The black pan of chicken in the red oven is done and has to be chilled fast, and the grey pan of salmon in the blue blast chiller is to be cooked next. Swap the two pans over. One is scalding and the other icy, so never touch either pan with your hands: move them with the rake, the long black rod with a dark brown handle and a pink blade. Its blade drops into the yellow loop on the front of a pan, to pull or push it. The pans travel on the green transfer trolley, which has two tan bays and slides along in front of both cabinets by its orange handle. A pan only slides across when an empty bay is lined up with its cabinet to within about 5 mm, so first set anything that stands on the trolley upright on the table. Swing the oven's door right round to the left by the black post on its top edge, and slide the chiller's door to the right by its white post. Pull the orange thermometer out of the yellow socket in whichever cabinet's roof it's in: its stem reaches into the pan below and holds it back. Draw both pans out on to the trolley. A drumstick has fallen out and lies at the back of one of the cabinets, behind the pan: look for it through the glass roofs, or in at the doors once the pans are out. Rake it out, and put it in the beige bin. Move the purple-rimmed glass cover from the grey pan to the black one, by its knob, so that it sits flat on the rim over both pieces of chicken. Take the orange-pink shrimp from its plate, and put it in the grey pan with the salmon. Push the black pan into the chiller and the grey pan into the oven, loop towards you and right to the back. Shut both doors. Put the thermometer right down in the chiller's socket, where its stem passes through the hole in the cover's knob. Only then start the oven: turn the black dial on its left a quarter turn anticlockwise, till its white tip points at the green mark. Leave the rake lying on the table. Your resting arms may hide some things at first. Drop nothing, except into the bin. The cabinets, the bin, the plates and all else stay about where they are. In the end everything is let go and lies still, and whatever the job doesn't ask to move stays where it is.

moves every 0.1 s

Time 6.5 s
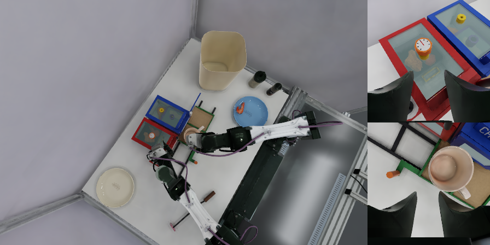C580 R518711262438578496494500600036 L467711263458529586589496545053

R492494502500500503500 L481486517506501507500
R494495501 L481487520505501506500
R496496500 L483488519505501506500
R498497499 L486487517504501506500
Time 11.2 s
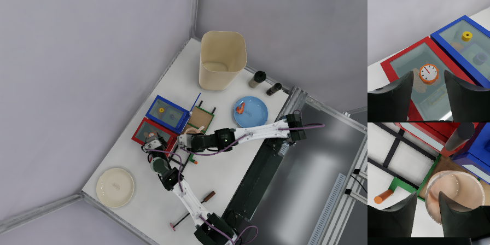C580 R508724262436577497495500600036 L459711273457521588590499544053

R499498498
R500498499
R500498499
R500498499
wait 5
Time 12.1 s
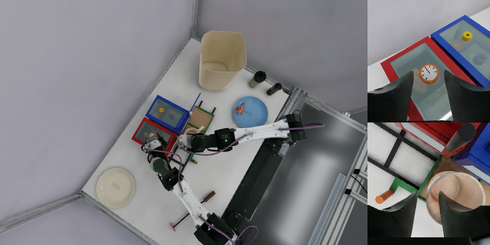C580 R508723262436577496494501600036 L459711273457521588590499544053

R500499500500500500463 L500500500500500500460
R500499500500500500463 L500501500500500500460
R500499500500500500476 L500501500500500500460
R501501500500500500495 L500501500500500500471
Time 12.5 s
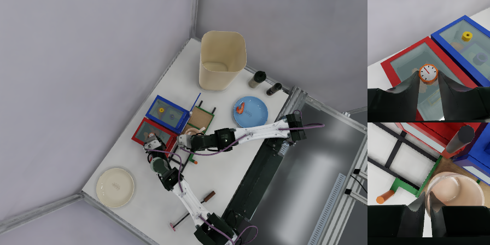C580 R507723262436576496494501600005 L459711273457521588590499544031

R501501500500500500495 L500501500500500500471
R501501500500500500495 L501501500500500500471
hold
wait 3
R502487501 L501485500
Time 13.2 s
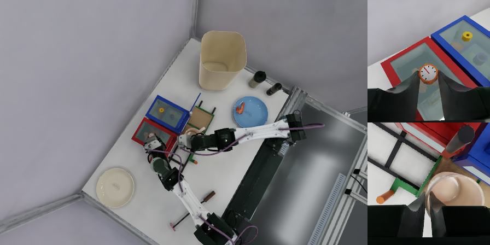C580 R507723262436576495494501600005 L459711273457521588590500544031

R503473502 L501470500
R512468512 L501458499
R520466522 L501446499
R527470529 L502438499
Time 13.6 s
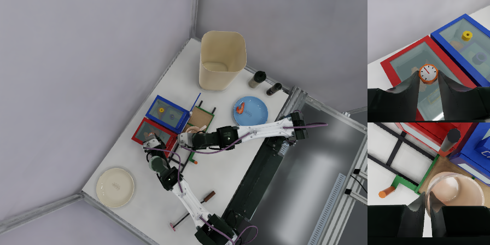C580 R510717265436576495494501600005 L459709273458526587590498544031

R533477535 L505430498501500501490
R535486535 L509426496501500502490
R536493533 L513428496500500501490
R536497532501497498496 L526443493496499499490
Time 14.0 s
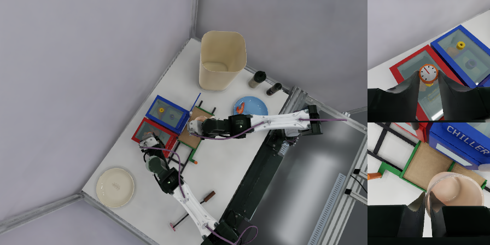C580 R518713275435576497496501600005 L459698272458527587590498544031

R534496532501497499496 L538458491491499496490
R533495531500497500496 L547470489488499494490
R533496532500497500496 L552475490486500493490
R533498532500497501496 L551476489486499493490
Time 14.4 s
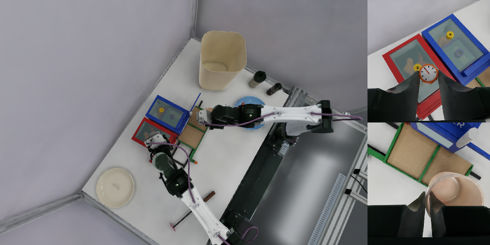C580 R528712287436577497496500600005 L469695270459540582589497546031

R532500531500496501496 L548477486486498493490
R532503529500496500495 L548479484486498492490
R530504529500496501496 L547482482486497491490
R529505528500496501496 L553487481486498489490
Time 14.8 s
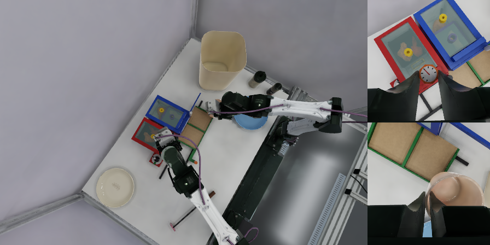C580 R540714299437578498497500600005 L480694266459556572587500549030

R529509528500495501496 L559492482486498488490
R528510528500495502496 L566498482485499486490
R527512527500495502496 L568503482484500484490
R526514525500495502496 L563510479483499485490
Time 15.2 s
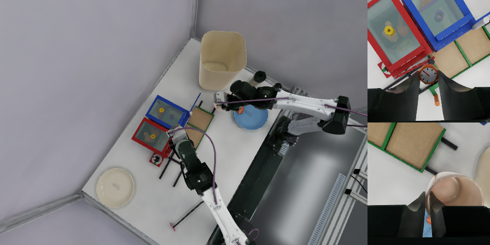C580 R550718310438578498497500600005 L496697263465570562587500550030

R523514523500494502496 L555508480485497486490
R522515522500494502496 L552506483486496488490
R515516515499495502496 L549506484486496489490
R509516507499495503496 L546508485486496490490
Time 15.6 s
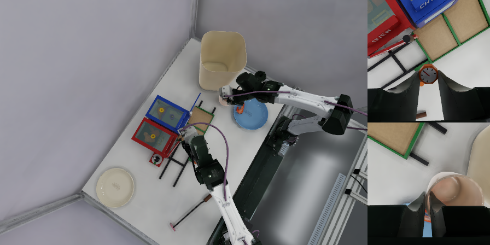C580 R557723318438578498497500600005 L510702260473581552586497550030

R503516501499495503496 L545514484485495490490
R499512498499495503496 L533512487487496492490
R498511499499497502496 L532513486487496492490
R497512499499498502496 L532513487488496493490
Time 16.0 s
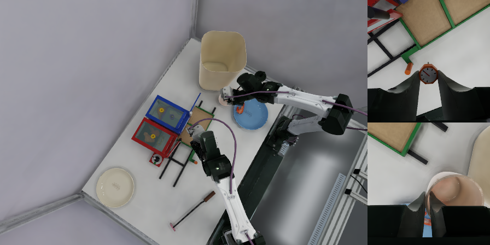C580 R558726319436577497494499600005 L522708256480590539585496552030

R498516497 L538516487487496492490
R500516497 L532512489489496494490
R499512497498498500496 L535517488488497493490
R498509497497498500496 L534520486487497493490
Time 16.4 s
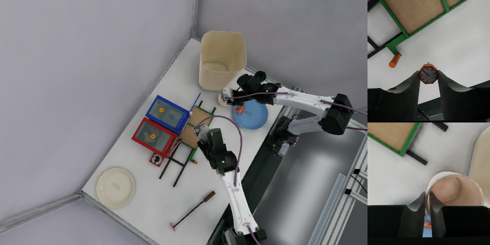C580 R558728319435576498494498600005 L532714255485594529584497554030

R499508497497498499496 L536524484486496492490
R500509496497498499496 L531522485487497493490
R501509496497499499496 L533526483486497492490
R501507497497499499496 L535528482485497491490
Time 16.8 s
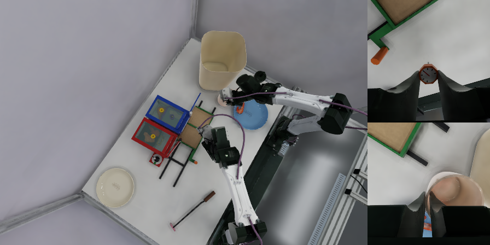C580 R557729318436576496493499600005 L539721253489597520583498556030

R501505498 L540532481484497490490
R500502499 L534526482486497492490
R500502499 L534527481486497492490
R500502499 L533525482487498492490
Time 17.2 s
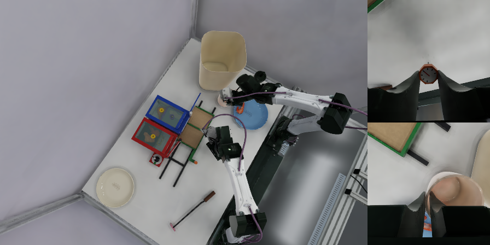C580 R557730318435576495493500600005 L547730251494599510582499557030

R500502499 L534525483487498492490
R500502499 L529522484488498492490
R500502499 L522522485489498494490
R500502499 L517523485490498495490
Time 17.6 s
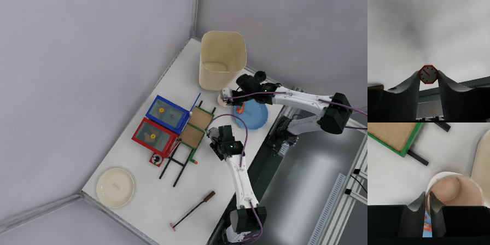C580 R557730318435576495493500600005 L552734250498600505581498558030

R500502499 L515524486491499496490
R500502499 L514526486491499496490
R500502499 L512526487491499497490
R501502499 L511522489493500498490
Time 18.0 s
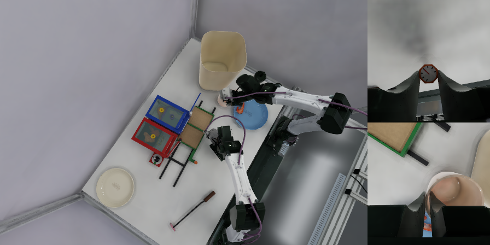C580 R557730318435576495493500600005 L554739249501600502580498559030

R501502499 L509517491494500499490
R501502499 L508515492495500499490
R501502499 L508516492495500499490
R501502499 L508514492495500499490
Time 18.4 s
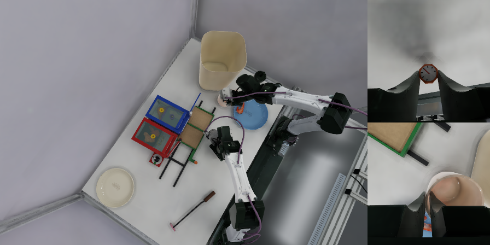C580 R557730318435576495493500600005 L554742248502600501580498560030

R501502499 L508512492495500499490
R501502499 L508510492495500499490
R501502499 L508509492495500499490
R501502499 L508507492495500499490
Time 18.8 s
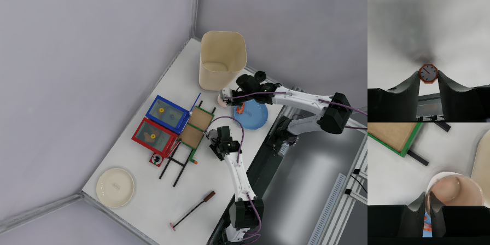C580 R557730318435576495493500600005 L554743248502600501580498560030

R501502498 L507506492496500499490
R501502499 L505504493496500499490
R501502499 L502502494
R501502499 L500499497
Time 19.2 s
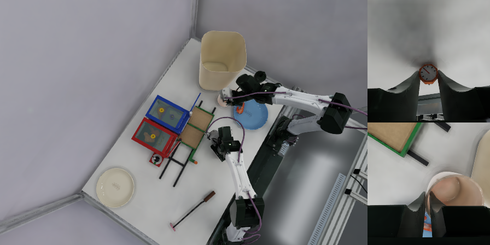C580 R557730318435576495492500600005 L556745247502600499580499559030

R501502499 L500499497
R501502499 L499499497
R501502499 L499499497
R501502499 L499499498
R501502499
R501502499 L500499499499500500522
R501502499 L500499499499500500522
R501502499 L500499499500500500521
R501502499 L500495502
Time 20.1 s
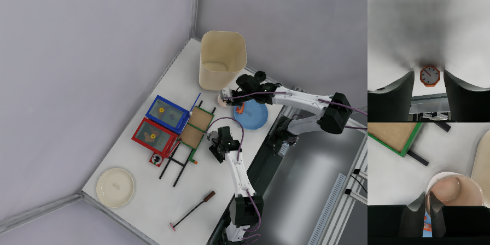C580 R557730318435576495492500600005 L556746246503600495580501560051

R501502499 L500493504503500501500
R501502499 L500493504
R501502499 L499493504
R501502499500500499524 L499494504
R501502499500500499524 L499494503
R501501499500500499521 L499494503
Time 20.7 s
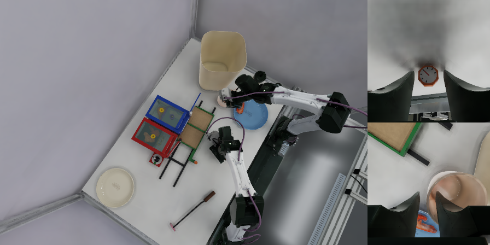C580 R557731318436577494492501600026 L557746246503600495580501559051

R501496499 L499494503
R500494500 L498495503
R501495500 L498497501
R501495500 L499499500
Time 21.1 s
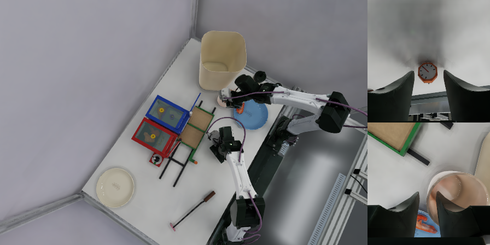C580 R557732318437577494492501600027 L557745246502600497581500559051

R501495500 L499486500
R501495500 L499471500
R501497501 L499469501
R504484501 L487459506505498504500
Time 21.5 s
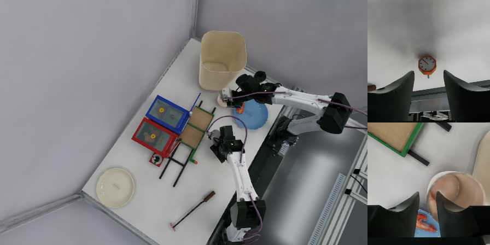C580 R557730318436576495492500600027 L557741247502600497581500559051

R507469501 L476456507508495509500
R497457497500503502518 L467462508509493512500
R483450495502505506518 L461468511510491514500
R478458491501507506513 L462477512510491514500
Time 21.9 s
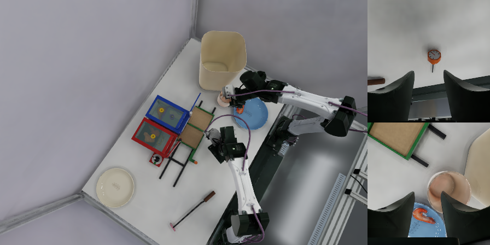C580 R556718317433574497494498600045 L549728249492599507577502563051

R471473486499509506500 L464484511509491514500
R464481484499511507500 L465485514510491514500
R457483485499513509500 L464484516512491514500
R462483493500512509500 L470488513510493511500
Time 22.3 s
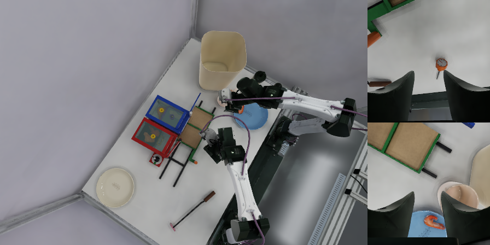C580 R550714311431572499498499600045 L542725250481597512573506568051

R458482496501513511500 L469489513510493511500
R454483497501514511500 L468490512509493512500
R448484492501514512500 L465491512510492513500
R456486495501512511500 L471493510508493511500
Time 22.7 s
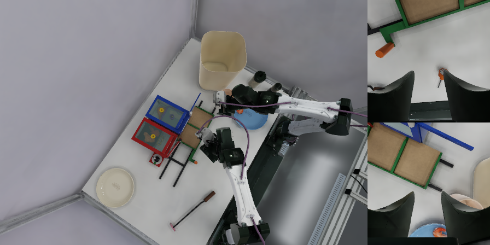C580 R539711306425566505506499600045 L534720253469593520568507573051

R455483496501513512500 L470491511509493511500
R454481497501514513500 L468489513510493512500
R446479492501515514500 L464488514511492513500
R455483494501512512500 L469491511509493511500
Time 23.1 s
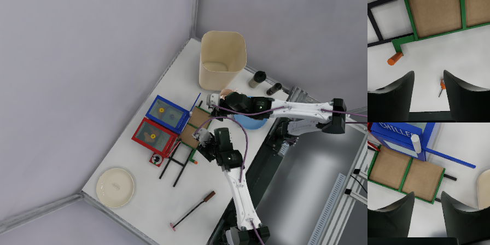C580 R530708303422561512514499599045 L529718255461589524564507576051

R454486496501513512500 L466488512510492513500
R453487498501513512500 L464486513511491514500
R451487497501513512500 L464486513512491514500
R452496500501510511500 L457482515514490517500
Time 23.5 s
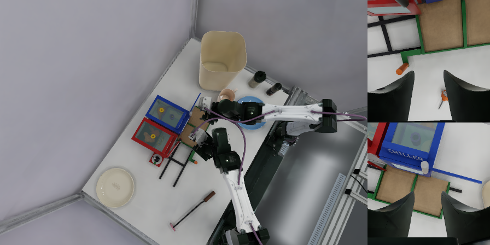C580 R518706299419555519522499598045 L520714258450581529558508581051

R457504506501508509500 L452478517516489519500
R467504510501507507500 L460482515513491516500
R469506510500505506500 L457479516514490517500
R470505510500505506500 L455478516514490518500
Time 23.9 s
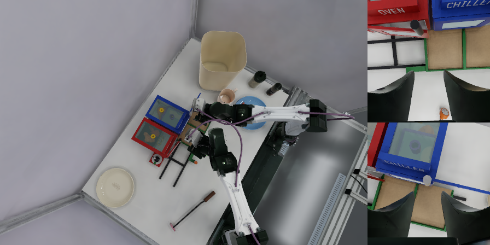C580 R511710300419554522525499597045 L511710261437571533550505586051

R472500509500504507500 L462481513512492516500
R478498507500504506500 L457482514512492516500
R485496506500503506500 L456484515512492516500
R486493505501503506500 L460486514511493514500
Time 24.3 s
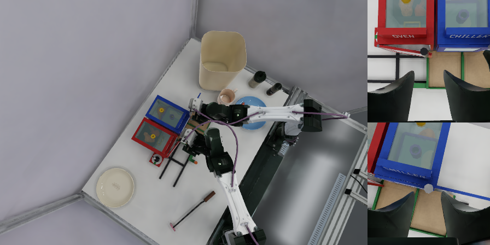C580 R508712300418554522525500597045 L501706264427559535544501590051

R487493505501503506500 L463496513507494511500
R488494504500503505500 L469507512504496508500
R489495504500503504500 L473515512501498506500
R492497503500503503500 L476520511500499504500
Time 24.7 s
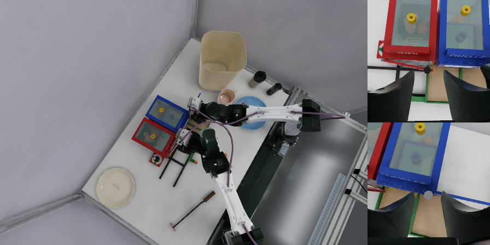C580 R506710301417550523527500596045 L495704267422552536541498591051

R496499502 L479522510498499503500
L482521509498499503500
L483521509
R501502500 L484520509
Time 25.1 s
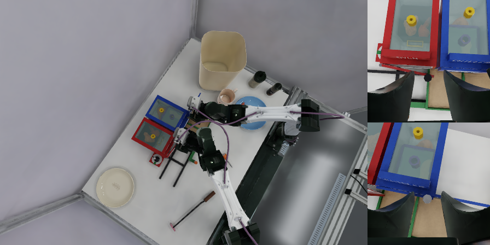C580 R505710302416549525529501596045 L492706268422551535540499592051

R501502499 L483519509
R501502499 L483518509
R501502499 L485516508
R501502500 L488514508
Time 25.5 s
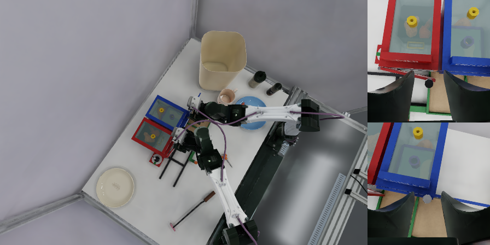C580 R505710302416549525529501596045 L490709268421551534540500592051

R501502500 L490511508
R501502500 L490510508
R501502499 L491510508
R501502499 L491511508
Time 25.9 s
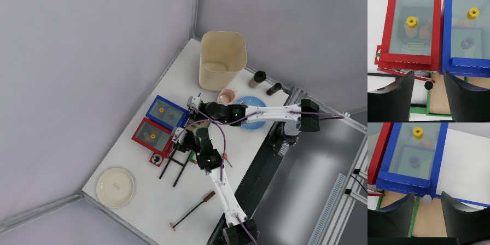C580 R505710302416549525529501596045 L489710269421551534540500592051

R501502500 L492509507
R501502500 L494504505
R501502500 L496497504
R501501499 L498492504
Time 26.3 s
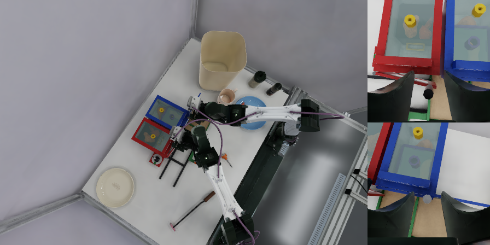C580 R505710302416549525529501596045 L487713269421551533540502592051

L500493503
L501495501
L501499499
hold
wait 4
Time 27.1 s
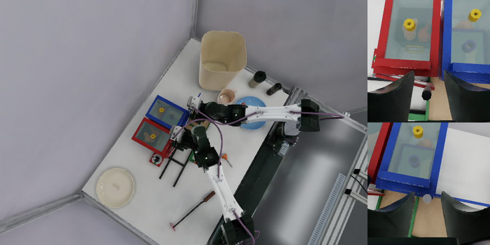C580 R505710302417549525529501596045 L487712270420550534540501592051

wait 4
R500500499
R500500498
R500500498500499500463 L501499498500500499460
R500500499500500500463 L501500498500500499460
R500500499500500500472 L501500498500500500468
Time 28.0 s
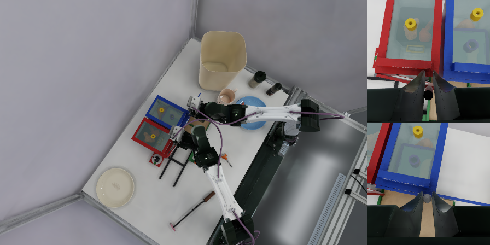C580 R505710302417549525529501596013 L487712270420550534540501592012

R500500499500500500495 L501498500501500500495
R500500499500500500495 L502499501
R500500499500500500495 L502499501
L502499501
L502499501501501500504
L502499501
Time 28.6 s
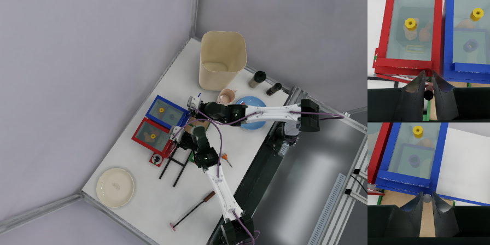C580 R505710302417549525529501596014 L487712270421550534540501592012

L502499501
hold
R506500511500503500490 L512500494500505500500
R513501523500506500490 L523502487500511500500
